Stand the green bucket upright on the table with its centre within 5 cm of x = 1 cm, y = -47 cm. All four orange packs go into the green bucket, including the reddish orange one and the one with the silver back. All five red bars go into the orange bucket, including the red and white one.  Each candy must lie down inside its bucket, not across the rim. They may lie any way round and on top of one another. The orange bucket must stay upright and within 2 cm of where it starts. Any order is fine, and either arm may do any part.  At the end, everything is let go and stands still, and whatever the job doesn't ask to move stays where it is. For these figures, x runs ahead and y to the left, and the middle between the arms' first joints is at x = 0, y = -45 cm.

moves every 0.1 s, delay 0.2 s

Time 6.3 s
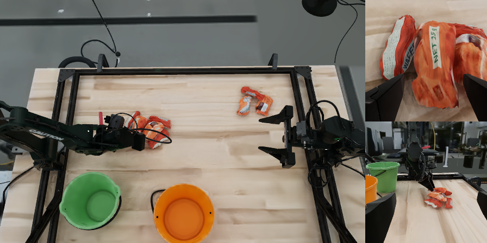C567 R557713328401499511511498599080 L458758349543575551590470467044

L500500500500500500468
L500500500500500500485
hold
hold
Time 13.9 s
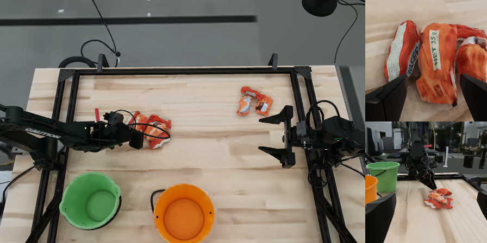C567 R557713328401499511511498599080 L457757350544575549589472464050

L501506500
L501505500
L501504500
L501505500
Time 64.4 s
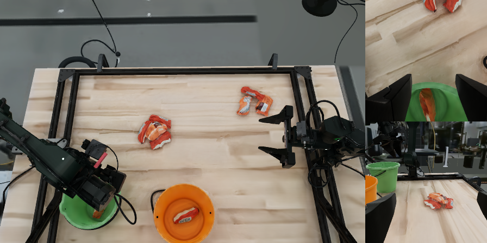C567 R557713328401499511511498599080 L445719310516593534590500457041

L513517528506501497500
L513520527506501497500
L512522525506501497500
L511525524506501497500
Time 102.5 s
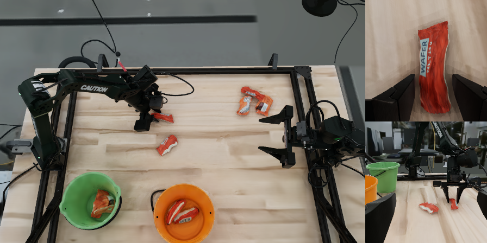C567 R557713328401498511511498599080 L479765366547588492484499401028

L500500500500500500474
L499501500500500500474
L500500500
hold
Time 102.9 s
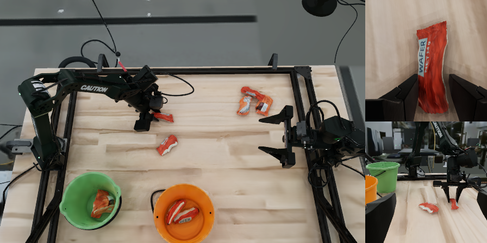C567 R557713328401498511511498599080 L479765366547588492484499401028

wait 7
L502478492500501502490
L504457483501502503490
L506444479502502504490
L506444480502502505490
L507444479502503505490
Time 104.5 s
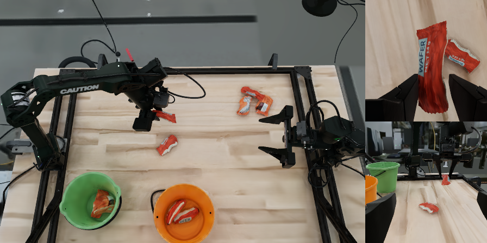C567 R557713328401498511511498599080 L483731351535593492478499402028

L502489493
hold
hold
hold
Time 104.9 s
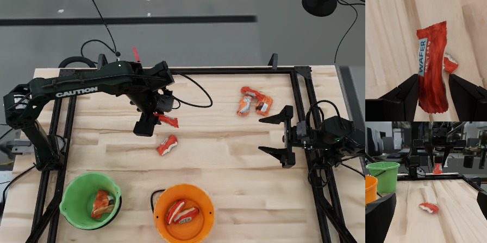C567 R557713328401498511511498599080 L484724346532594492477500403028

hold
L504495486501501501490
L508490472501501503490
L510488466501502504490
L505493480
L505494480501501502490
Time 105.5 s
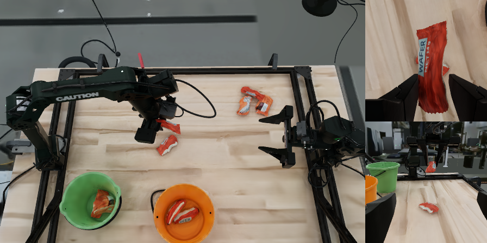C567 R557713328401498511511498599080 L487721337529595493475500403028

L508492473501501503490
L509490465501501504490
L505494479
L505495479501501502490
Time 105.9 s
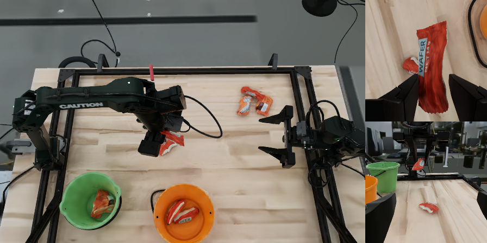C567 R557713328401498511511498599080 L490718327525597493473500404028

L508494473501501503490
L510492465502503503490
L506495479
L506497479500501501490
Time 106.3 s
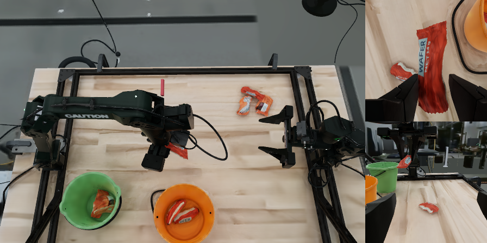C567 R557713328401498511511498599080 L493715316521597494471500404028

L508497472500501501490
L509497463501502502490
L506498478
L505504480
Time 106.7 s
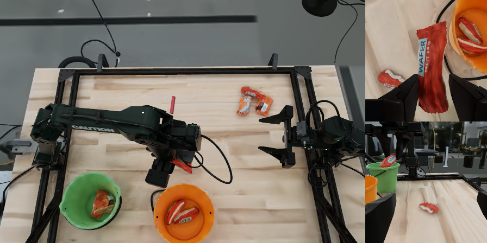C567 R557713328401498511511498599080 L496714305520598494469501405028

L507510474500501502490
L509513466500502503490
L508519472501502503490
L506526477501501503490
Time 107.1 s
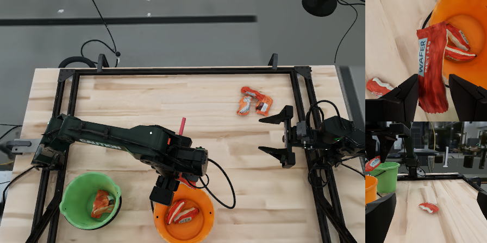C567 R557713328401498511511498599080 L498717295517598495467501406028

L506530477501501504490
L505532480502502506490
L504532483502502507490
L504531486502501507490
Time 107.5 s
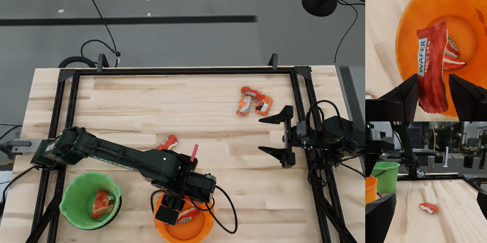C567 R557713328401498511511498599080 L500729286511599496465500406028

L502520491501501504490
L502516493501501502490
L502516493
L502516494501500502490
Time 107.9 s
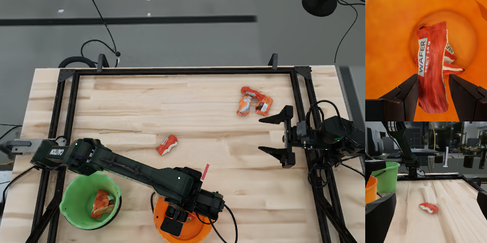C567 R557713328401498511511498599080 L501738282505600499463500407028

L501514495
L501510496
L500508497500501501490
L501507497
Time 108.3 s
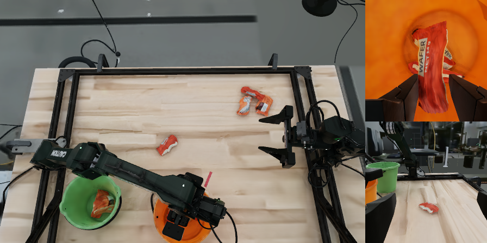C567 R557713328401498511511498599080 L501744280502600499463500407028

L500506497
L501505498
L501505498
L500505498500500501490
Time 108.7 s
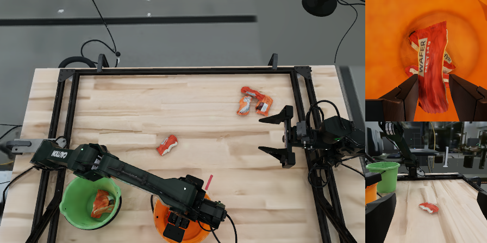C567 R557713328401498511511498599080 L502746279502600499462500407028

L500504498
L500502499
hold
hold
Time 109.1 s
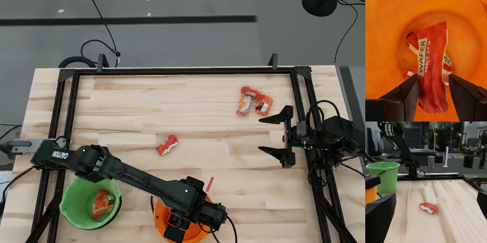C567 R557713328401498511511498599080 L502748278501600500462500407028

hold
hold
L500500500500500500514
L500500500500500500511
L500500500500500500509
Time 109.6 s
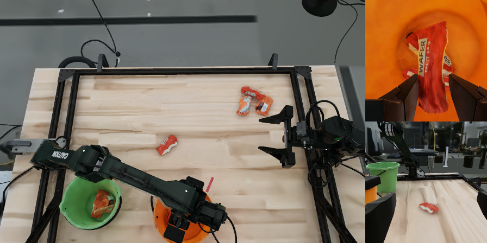C567 R557713328401498511511498599080 L502748278501600500462500407028

hold
hold
hold
L498481508501494498500
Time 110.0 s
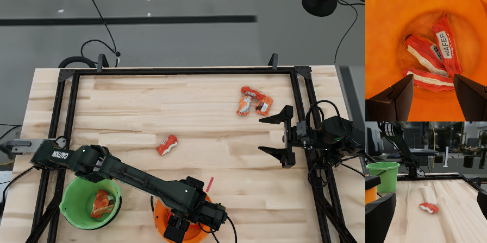C567 R557713328401498511511498599080 L502748278501600500462500407037

L495461516501488495500
L493452521501484493500
L493453522501483492500
L492459526501482492500
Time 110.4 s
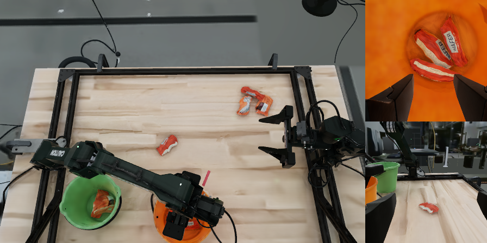C567 R557713328401498511511498599080 L500735283507600501475503403037

L490462531502481492500
L489476535502483493500
L489489535501485493500
L490496530501488494500
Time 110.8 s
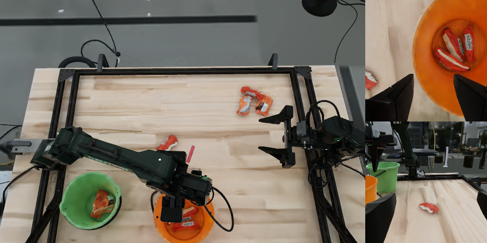C567 R557713328401498511511498599080 L496720295517598507500507400037

L490505529501489495500
L490513529501487494500
L491517527501488495500
L492520525501488495500
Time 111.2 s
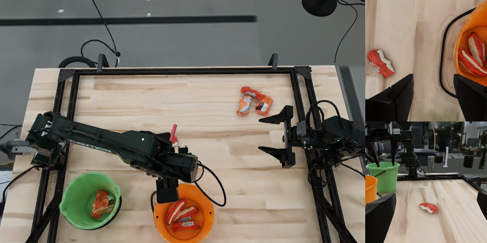C567 R557713328401498511511498599080 L492722307523597511517507402037

L492523524501487494500
L493524522501488495500
L493525521501488495500
L493527520501487494500
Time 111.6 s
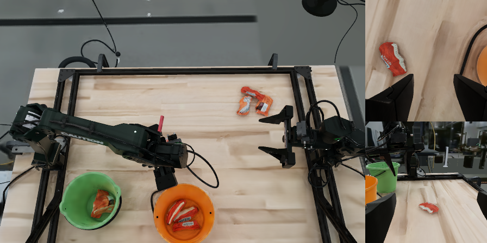C567 R557713328401498511511498599080 L489730317528594517535507406037

L494528519502488495500
L495527519501488494500
L494527519501488494500
L494525518501488495500
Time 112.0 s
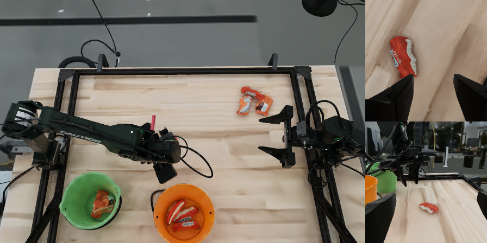C567 R557713328401498511511498599080 L486741324532592524550505413037

L496515511501493497500
L497512508500495498500
L497513509500495498500
L498513509500495498500
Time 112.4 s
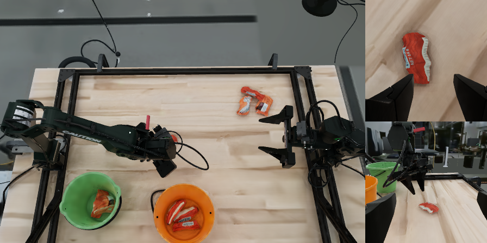C567 R557713328401498511511498599080 L484748329533590528559503420037

L498510507501496498500
L498508506501497498500
L498507505
L499506504500498499500
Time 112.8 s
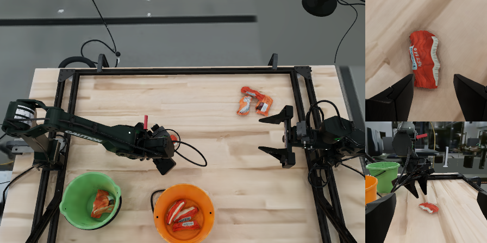C567 R557713328401498511511498599080 L483753333534589531564502423037

L500505503
L499504503500498500500
L499504503
L499505503500498499500
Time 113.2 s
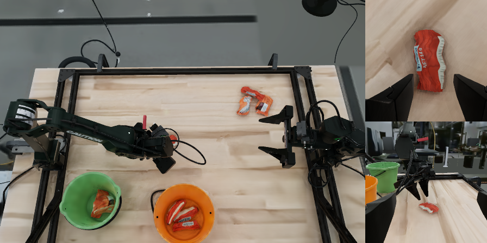C567 R557713328401498511511498599080 L483755334534588532565502424037

L500504502
L500502501
hold
hold
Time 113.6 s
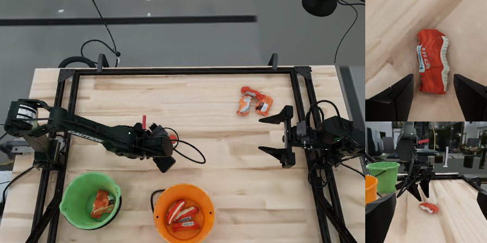C567 R557713328401498511511498599080 L482756335535588532567501426037

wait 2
L501502501500499500518
L502503502500499500518
L503504502500499500512
L503503502
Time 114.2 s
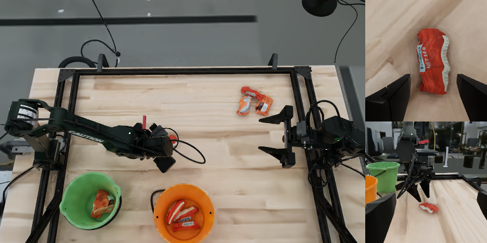C567 R557713328401498511511498599080 L482757335534588533567501426053

L502504501500499500500
L503503501
L503504501
L502503501
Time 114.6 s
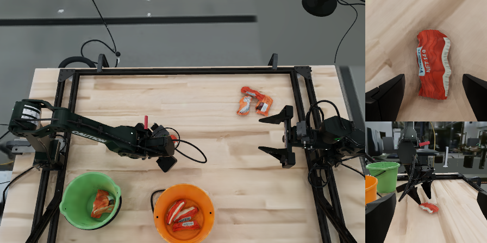C567 R557713328401498511511498599080 L483758336534588533568501427055

L502504501
L502505501
L502505501
L502504501
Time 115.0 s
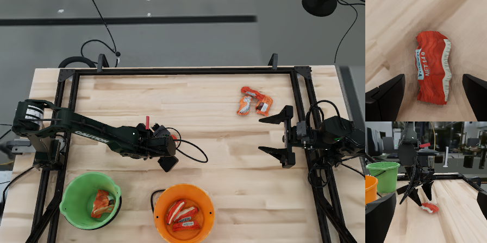C567 R557713328401498511511498599080 L484760336534588533569501428055

L501504501
L501504501
L501505501
L501505501
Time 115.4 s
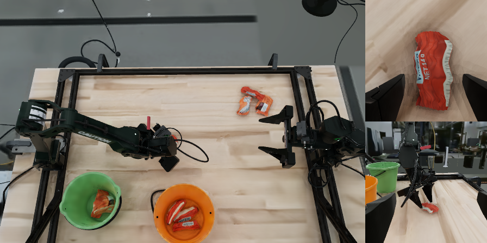C567 R557713328401498511511498599080 L485761337534588533569501428055

L501505500
L500505500
L500505500
L500505500
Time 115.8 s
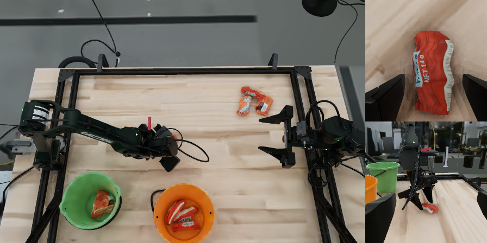C567 R557713328401498511511498599080 L485763337534588533569501428055

L500505500
L500505500
L500505500
L500500500
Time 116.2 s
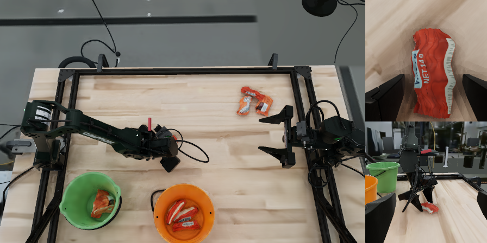C567 R557713328401498511511498599080 L486764337535588533569500428055

L500500500
L499502500
hold
hold
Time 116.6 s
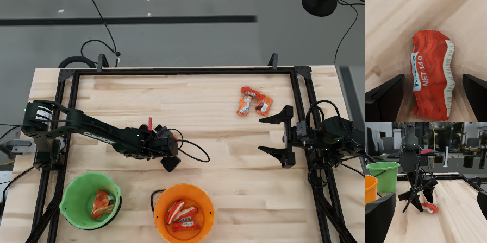C567 R557713328401498511511498599080 L486764337535588533569500428055

L499502499500500500460
L500501499500500499460
L499501500500500500460
L498501501500500501466
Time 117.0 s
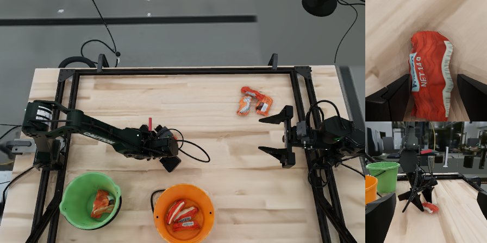C567 R557713328401498511511498599080 L486765337535587533569500427035

L499501500500500500466
L499501500500500500466
L498502500
hold
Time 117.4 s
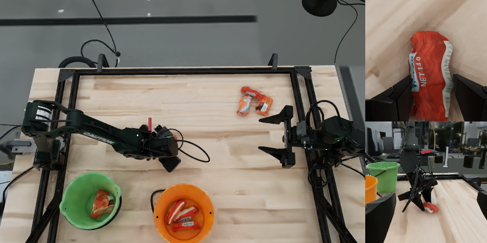C567 R557713328401498511511498599080 L486765337535587533569500427035

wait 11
L500480494499502502490
L501459488498505504490
L504447484497508505490
L504447484497509505490
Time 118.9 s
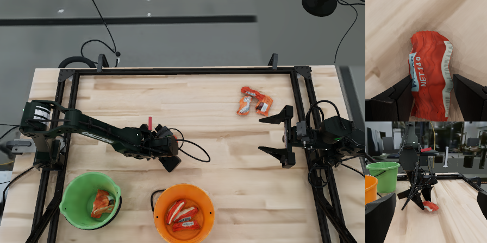C567 R557713328401498511511498599080 L486758335533589531567502426035

L505448483496509505490
L505448482496509506490
L506453474496510506490
L508457468497510505490
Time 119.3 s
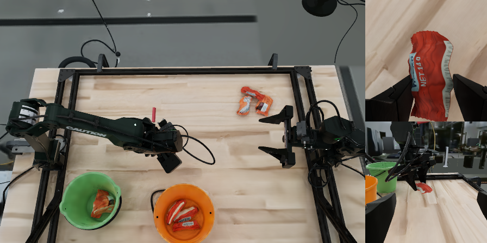C567 R557713328401498511511498599080 L488737328529593522557502418035

L505476478498506503490
L502491493
L500501501
hold
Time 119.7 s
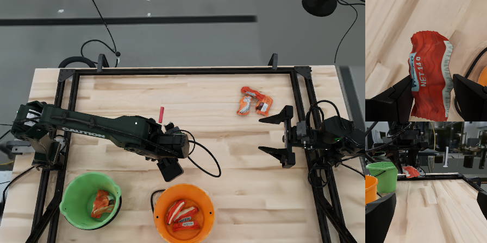C567 R557713328401498511511498599080 L490727320525595517549503413035

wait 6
L503493487499502501490
L506487473498505503490
L508484467498506504490
L508486467498506504490
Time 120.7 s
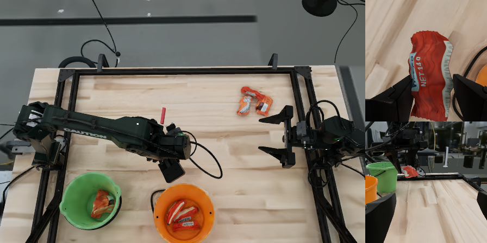C567 R557713328401498511511498599080 L491724315525596516546503411035

L508487466497506503490
L508488466497506502490
L508491465497506501490
L509494464497507500490
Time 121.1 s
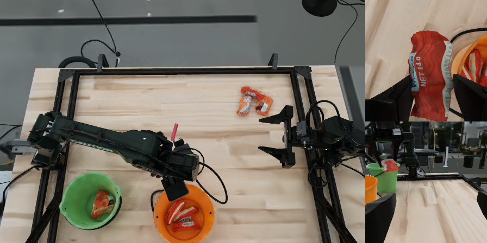C567 R557713328401498511511498599080 L495719302522597510538501408035

L508496465497506500490
L508509469497506501490
L506521473497506503490
L505528476498507505490
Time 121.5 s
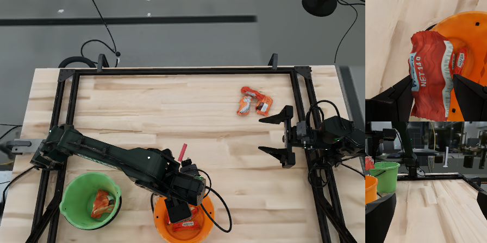C567 R557713328401498511511498599080 L498718288522597504530497405035

L505530480498507505490
L503533484499507506490
L503532487499506506490
L502520492499503504490
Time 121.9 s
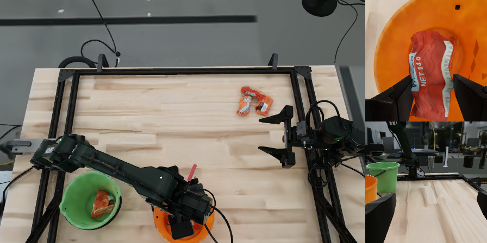C567 R557713328401498511511498599080 L500730279516599500522496402035

L501516493499503503490
L502515494500503503490
L501517495500503504490
L501514496500502503490
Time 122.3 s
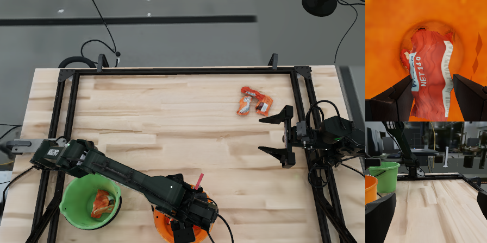C567 R557713328401498511511498599080 L500738277510599499517497402035

L501511497
L501508498500501502490
L501507498
L500506498
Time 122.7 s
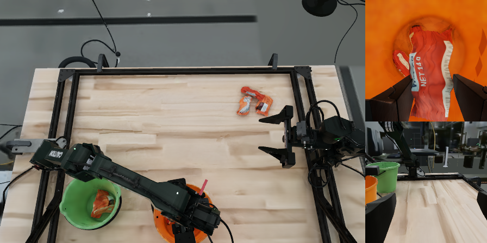C567 R557713328401498511511498599080 L501743275507600498515497401035

L500506499500501501490
L501506499
L500505499500501502490
L500504499
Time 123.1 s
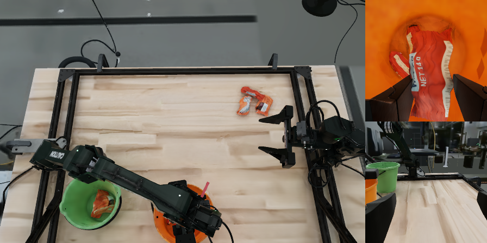C567 R557713328401498511511498599080 L500745274505600498514497401035

L500502499
hold
hold
hold
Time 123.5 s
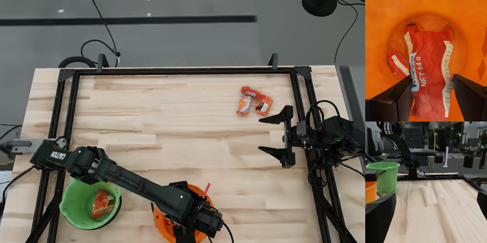C567 R557713328401498511511498599080 L500746274504600498514498401035

L500501501500500500514
L501500501500500500511
L500501500500500500510
hold
hold
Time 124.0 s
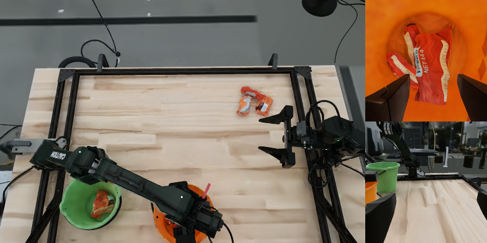C567 R557713328401498511511498599080 L500746274504600498514498401045

hold
L491480504500500499500
L482461508499500498500
L477450509499499496500
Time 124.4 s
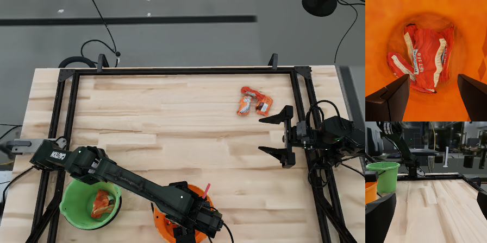C567 R557713328401498511511498599080 L500745274505600498514497401045

L477451509499499495500
L473455511499499495500
L469458513499499496500
L468470514499499497500
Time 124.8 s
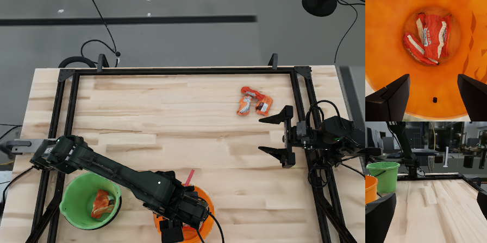C567 R557713328401498511511498599080 L490724278510599496514495401045

L469480513499500497500
L470486513499500497500
L469493513499499497500
L467499514500499497500
